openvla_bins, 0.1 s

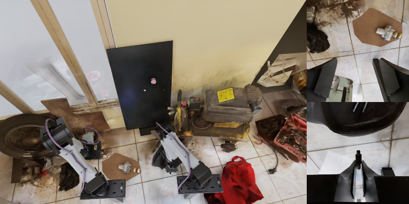R 117 469 1286, -2 38 93, 100 0 2, 10. L -369 324 1135, 2 15 99, 100 -5 -1, 87. Camera 1443, -2 -54 -84

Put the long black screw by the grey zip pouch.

117 131 126 127 127 127 0 128 128 128 128 128 128 255
